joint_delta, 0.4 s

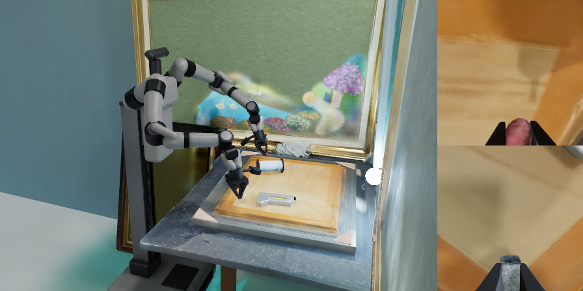R joints -31 43 -33 -99 -3 71 -54, 495 -261 90, 12 10 -99, 69 -73 1, 10. L joints -52 53 -63 -89 -67 -35 -42, 485 252 95, 30 6 -95, -18 98 1, 13. Camera 899 -1661 847, -31 89 -34, 94 33 0

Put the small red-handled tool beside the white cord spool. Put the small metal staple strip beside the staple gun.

R500446493558472477506495 L523466499513486520493495
